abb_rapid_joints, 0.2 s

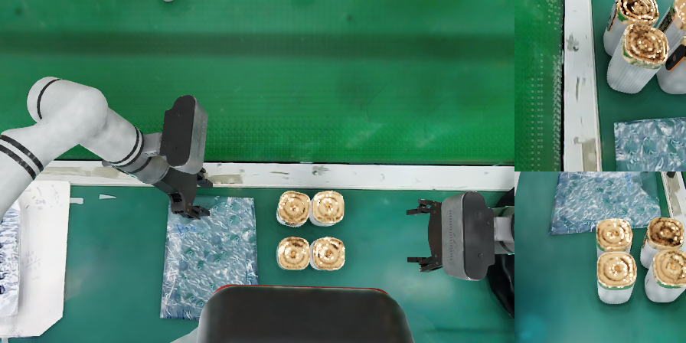R joints -2 89 -100 -108 -112 -87 107, 187 -213 128, 0 42 -91, 100 0 0, 63. L joints -35 -99 123 64 100 73 -113, 247 107 66, -22 -42 -88, -97 5 22, 42. Camera 134 19 1059, 15 0 -99, 2 -100 0
T_ROB_R: MoveAbsJ [-2.4,89.4,-99.5,-108.2,-111.6,-87.0,106.6], vmax, fine, tool0;
T_ROB_R: g_MoveTo 63.4;
T_ROB_L: MoveAbsJ [-35.2,-98.7,123.3,64.1,99.7,73.5,-112.8], vmax, fine, tool0;
T_ROB_L: g_MoveTo 42.0;

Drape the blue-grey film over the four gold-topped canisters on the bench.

T_ROB_R: g_MoveTo 64.2;
T_ROB_L: MoveAbsJ [-36.0,-102.0,123.8,57.6,100.2,71.1,-108.9], vmax, fine, tool0;
T_ROB_L: g_MoveTo 42.3;
